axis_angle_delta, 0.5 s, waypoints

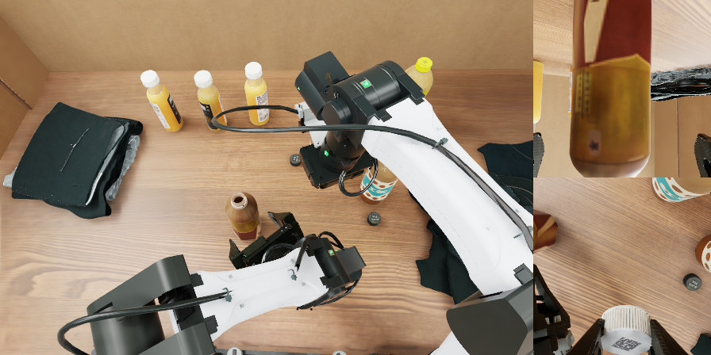R 315 -57 221, 10 9 -99, 40 -91 -4, 28. L 245 78 125, 67 55 -50, -63 77 -1, 91. Camera 49 8 752, 44 7 -89, 4 -100 -6

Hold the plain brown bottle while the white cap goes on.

right position: -0.1 0.0 0.3; rotation: 0.00 -0.94 0.35 0.6; gripper: 2.1
left position: 1.1 -0.3 -0.9; rotation: 0.86 -0.38 0.35 2.9; gripper: 9.1
